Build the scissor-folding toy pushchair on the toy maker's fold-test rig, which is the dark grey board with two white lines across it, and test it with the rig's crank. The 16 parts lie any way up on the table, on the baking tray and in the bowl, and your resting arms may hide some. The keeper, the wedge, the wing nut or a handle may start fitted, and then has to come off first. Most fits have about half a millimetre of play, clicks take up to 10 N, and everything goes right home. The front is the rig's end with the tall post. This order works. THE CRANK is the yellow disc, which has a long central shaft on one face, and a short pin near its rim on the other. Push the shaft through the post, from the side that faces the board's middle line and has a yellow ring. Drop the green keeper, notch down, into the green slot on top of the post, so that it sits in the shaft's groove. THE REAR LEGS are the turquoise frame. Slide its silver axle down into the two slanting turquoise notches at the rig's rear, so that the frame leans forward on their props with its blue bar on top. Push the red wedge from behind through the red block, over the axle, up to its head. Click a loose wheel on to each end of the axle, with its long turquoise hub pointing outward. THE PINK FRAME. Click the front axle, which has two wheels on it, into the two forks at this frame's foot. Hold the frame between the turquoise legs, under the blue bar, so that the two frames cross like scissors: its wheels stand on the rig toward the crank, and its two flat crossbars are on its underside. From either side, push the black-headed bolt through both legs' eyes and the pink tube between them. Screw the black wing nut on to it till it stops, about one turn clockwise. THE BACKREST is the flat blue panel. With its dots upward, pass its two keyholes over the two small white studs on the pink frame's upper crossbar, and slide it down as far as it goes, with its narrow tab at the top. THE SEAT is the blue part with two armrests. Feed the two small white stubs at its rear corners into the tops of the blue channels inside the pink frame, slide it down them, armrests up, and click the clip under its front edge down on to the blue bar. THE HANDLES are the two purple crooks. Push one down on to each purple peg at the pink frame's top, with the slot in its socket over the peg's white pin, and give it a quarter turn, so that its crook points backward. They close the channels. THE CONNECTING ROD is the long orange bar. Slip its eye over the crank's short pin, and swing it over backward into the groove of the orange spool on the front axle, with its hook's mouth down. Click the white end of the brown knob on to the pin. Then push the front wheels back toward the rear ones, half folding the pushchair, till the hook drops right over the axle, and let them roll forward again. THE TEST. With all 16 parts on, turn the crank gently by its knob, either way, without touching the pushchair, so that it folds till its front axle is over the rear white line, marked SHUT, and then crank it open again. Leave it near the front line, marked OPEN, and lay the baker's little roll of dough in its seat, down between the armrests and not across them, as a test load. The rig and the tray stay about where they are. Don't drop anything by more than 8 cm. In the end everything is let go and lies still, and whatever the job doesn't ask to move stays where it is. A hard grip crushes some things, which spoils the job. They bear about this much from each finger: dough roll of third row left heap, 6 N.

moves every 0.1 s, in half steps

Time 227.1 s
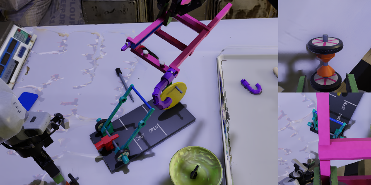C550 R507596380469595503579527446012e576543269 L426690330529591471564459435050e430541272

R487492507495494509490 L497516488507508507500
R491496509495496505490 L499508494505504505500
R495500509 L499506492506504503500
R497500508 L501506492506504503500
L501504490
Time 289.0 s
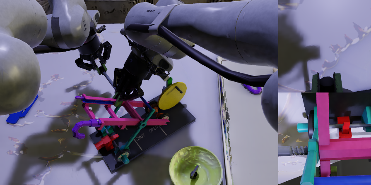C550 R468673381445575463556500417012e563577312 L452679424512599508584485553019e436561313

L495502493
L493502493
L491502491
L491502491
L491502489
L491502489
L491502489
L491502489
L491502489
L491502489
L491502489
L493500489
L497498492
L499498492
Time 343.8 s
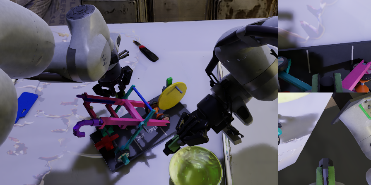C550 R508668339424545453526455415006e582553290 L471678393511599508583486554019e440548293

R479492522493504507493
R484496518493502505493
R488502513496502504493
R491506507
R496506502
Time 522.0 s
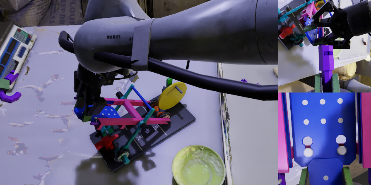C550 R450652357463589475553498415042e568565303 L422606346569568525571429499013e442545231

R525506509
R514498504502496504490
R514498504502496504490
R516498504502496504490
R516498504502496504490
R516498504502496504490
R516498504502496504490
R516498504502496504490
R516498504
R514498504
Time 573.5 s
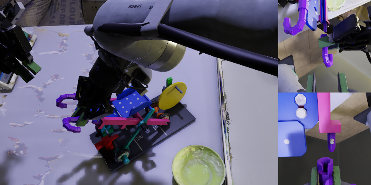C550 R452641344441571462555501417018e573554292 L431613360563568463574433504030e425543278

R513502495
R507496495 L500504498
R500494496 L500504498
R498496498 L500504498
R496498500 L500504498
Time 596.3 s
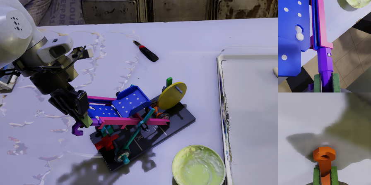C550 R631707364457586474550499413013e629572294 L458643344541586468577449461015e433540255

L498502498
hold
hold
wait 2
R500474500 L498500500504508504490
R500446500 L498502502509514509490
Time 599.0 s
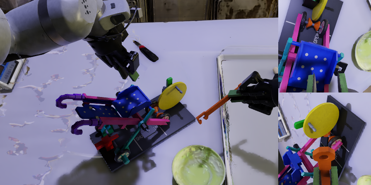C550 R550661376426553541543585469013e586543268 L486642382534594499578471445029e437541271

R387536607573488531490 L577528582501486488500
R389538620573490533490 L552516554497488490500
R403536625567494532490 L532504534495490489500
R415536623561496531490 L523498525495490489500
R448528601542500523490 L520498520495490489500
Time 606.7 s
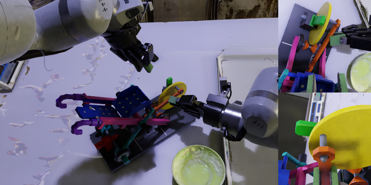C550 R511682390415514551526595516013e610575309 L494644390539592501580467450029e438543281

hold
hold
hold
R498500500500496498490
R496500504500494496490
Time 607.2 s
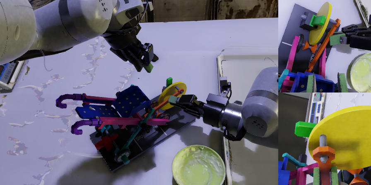C550 R511682390415514551525595516013e610575309 L494644390539592501580467450029e438543281

R493502507501492492490
R489502509503488490490
R487502511505486489490
R487502511506486487490
R487502511505490489490
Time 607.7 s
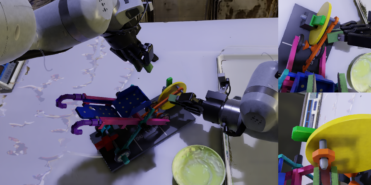C550 R511683393415518549530594518013e609575309 L494644390539592501580467450029e438543281

R487500507503492492490
R490500499503492494490
R495500495502494496490
R499500494502494496490
R501500492502494498490
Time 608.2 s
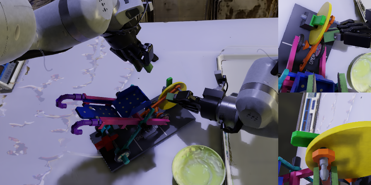C550 R509683394414520548532593519013e607575310 L494644390539592501580467450029e438543281

R499500492502494498490
R499500492
R499498494
R499498494
R499498494
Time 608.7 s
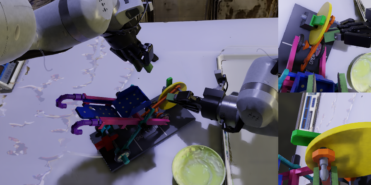C550 R509683394414520547532593520013e607575310 L494644390539592501580467450029e438543281

R499498494
R499498494
R499498494
R499498494
R501500494
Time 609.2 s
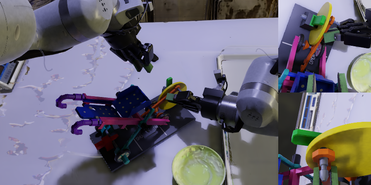C550 R509683394414520546532593520013e607575310 L494644390539592501580467450029e438543281

R500500496
R500500496
R500500496
R500500496
R500500496
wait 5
R502502500503500492490
R504504500506498487490
R504506502508498481490
R504508504513498475490
R503508506515498474490
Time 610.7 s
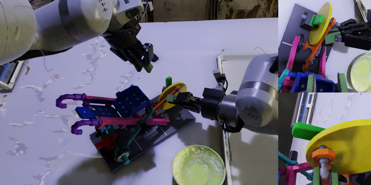C550 R509683393414523545536591522013e605573309 L494644390539592501580467450029e438543281

R505508509515498476490
R505510511515500476490
R507510513515502478490
R506508515512504483490
R504506515510504487490
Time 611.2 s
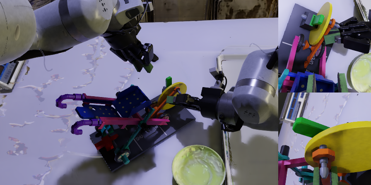C550 R509684392416530544545584529013e602570308 L494644390539592501580467450029e438543281

R504504515507504491490
R504504515507506493490
R504504515505506495490
R504502515505506495490
R503502512504504496490
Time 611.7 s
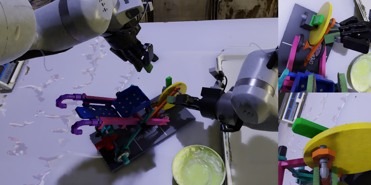C550 R510685392417531546548583530013e601570308 L494644390539592501580467450029e438543281

R503502510
R501500510
R501500508
R501500508
R499500508
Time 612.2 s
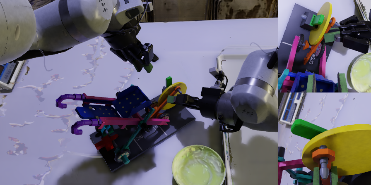C550 R510685393418532547549581531013e601570308 L494644390539592501580467450029e438543281

R499500506
R497500506
R496498504
R496498504
hold
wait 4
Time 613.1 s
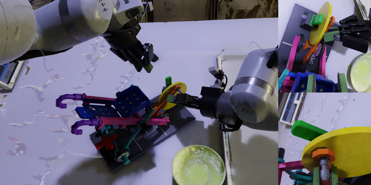C550 R510685394418532547549581531013e601570308 L494644390539592501580467450029e438543281

R500500502498500502515
R500500502498500502515
R500502500498500502515
R500502500498500502506
hold
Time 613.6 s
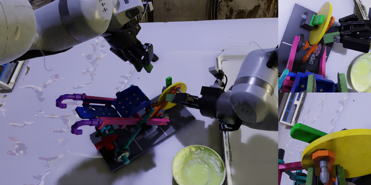C550 R510685394418532547549581531028e601570308 L494644390539592501580467450029e438543281

hold
hold
hold
hold
hold
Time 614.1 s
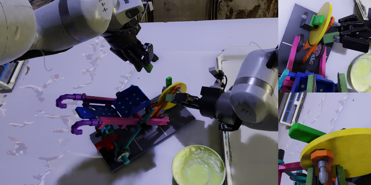C550 R510685394418532547549582530028e601570308 L494644390539592502580467450029e438543281

hold
R516492482
R532486468
R561482447500498496515
R581476425501494492515
R609478410502488480514
R626482402503484472500
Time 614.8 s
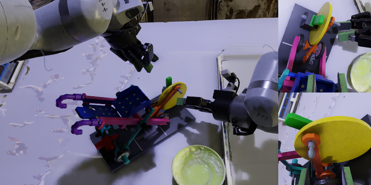C550 R521686389419535546552579531043e605566303 L494644390539592501580467450029e438543281

R635486399502482466500
R637488397500480464500
R637492397500480462500
R635494397500480462500
R633496399500482462500
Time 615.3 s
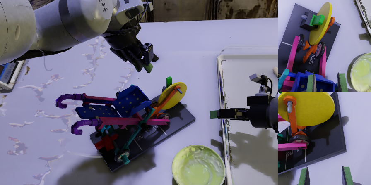C550 R547687376424553538565566538043e604555289 L494644390539592501580467450029e438543281

R633496399500482462500
R633496399500482462500
R633496401500482464500
R631498401498482464500
R631498401498482464500
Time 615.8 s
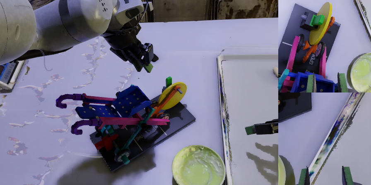C550 R570689364434568531574550546043e600548279 L494644390539592501580467450029e438543281

R628498402498482464500
R628498402498482464500
R630500403498482462500
R630502405501480460500
R630502405501480460500
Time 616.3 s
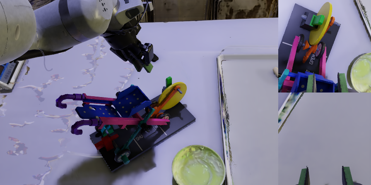C550 R597691350450583524578531554043e597545270 L494644390539592501580467450029e438543281

R630502405503478460500
R630504403502478462500
R628504402500478462500
R628504402500478462500
R626504404500476462500
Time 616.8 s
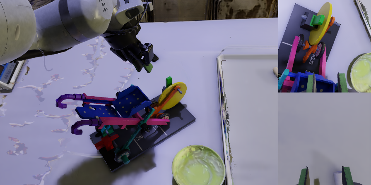C550 R623694337469593521578512562043e597543266 L494644390539592501580467450029e438543281

R609502412500478466500
R590502420499480472500
R551498440498486482500
R523496454499488490500
R504494466499490494500
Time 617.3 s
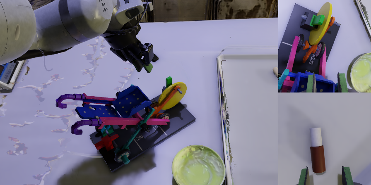C550 R638695330480596520575501567043e598543264 L494644390539592501580467450029e438543281

R498494470498492496500
R496494469498492496500
R496494469498492496500
R495494471498494496500
R498494480
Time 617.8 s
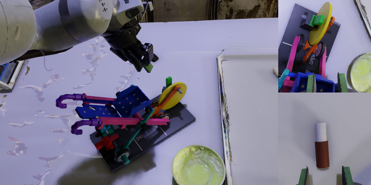C550 R637695327481596519573501569043e597543264 L494644390539592501580467450029e438543281

R497494490
R498496498
hold
R497502506
R497504506
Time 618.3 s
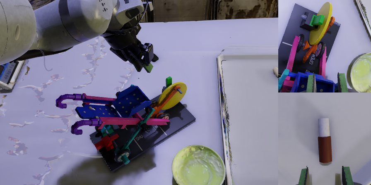C550 R638694325483597519572500569043e594542262 L494644390539592501580467450029e438543281

R497504506
R497504506
R497504506
R497504506
R497504506
R497504506
R500504504
R502502504
R502502504
R504500504
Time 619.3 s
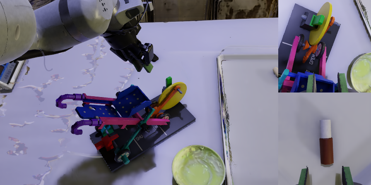C550 R637694326482597518572500570043e595542262 L494644390539592501580467450029e438543281

R504500504
R504500504
hold
hold
hold
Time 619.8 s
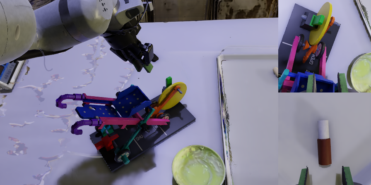C550 R637694326482597519572500569043e596543263 L494644390539592501580467450029e438543281

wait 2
R496514504
R491530509
R486544512500498500500
R486554518
R487556521
R489554521
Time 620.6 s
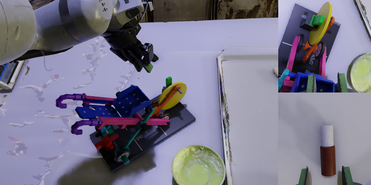C550 R635700327481597517571502570043e601544267 L494644390539592501580467450029e438543281

R492548519
R494544517
R496530514
R499516512
R501506510
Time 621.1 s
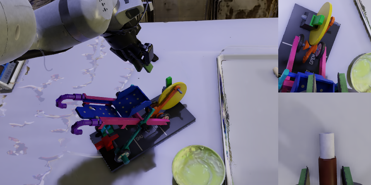C550 R634708328480596517571503570043e609548272 L494644390539592501580467450029e438543281

R501500508
R501498506
R499498506
hold
hold
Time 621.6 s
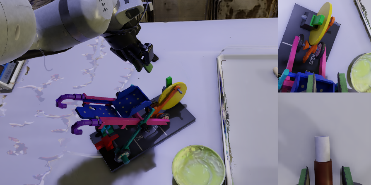C550 R634707330481596518571501570043e610548272 L494644390539592501580467450029e438543281

R498500496
R499502494
R499502492
R499502492
R499500494
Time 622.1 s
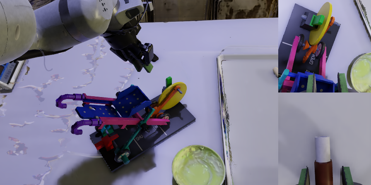C550 R634708330481597519571500570043e609548272 L494644390539592501580467450029e438543281

R500500496
hold
hold
hold
R500498498500500502460
R500498498500500502460
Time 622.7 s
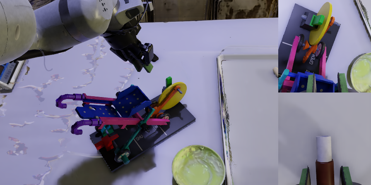C550 R634708330481597518571500570032e609548272 L494644390539592501580467450029e438543281

R500498498500500502460
R500498498500500502476
R500498498500500502479
R500498498500500502479
R500498498500498502479
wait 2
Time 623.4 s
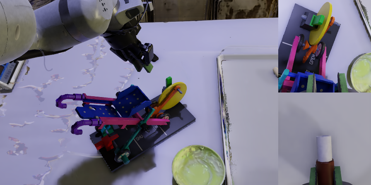C550 R634708330481596518571501570021e610548272 L494644390539592501580467450029e438543281

hold
hold
hold
hold
hold
hold
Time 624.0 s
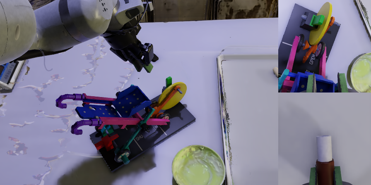C550 R634708329480596518571501570021e610548272 L494644390539592501580467450029e438543281

hold
hold
hold
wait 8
R500478502
R500456502
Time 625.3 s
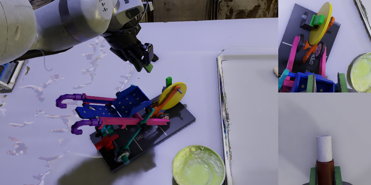C550 R634707329480596518570501571021e609548272 L494644390539592501580467450029e438543281

R491432507
R481414508500504498490
R447418520498506498490
R412430528496508498490
R381446536494508499490 L495514511499502492471
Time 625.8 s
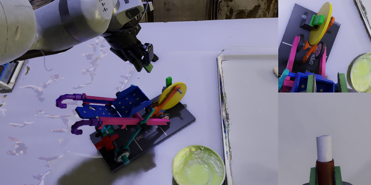C550 R628693335479596519572502569021e595543265 L494644390539592501580467450029e438544282

R367458539494508499490 L489528525498504486471
R368464541496508500490 L481548544497508473471
R372466541498510502490 L475564561496510463487
R374468544500510502490 L471574573497512459500
R376470546500512504490 L470578581495512457500
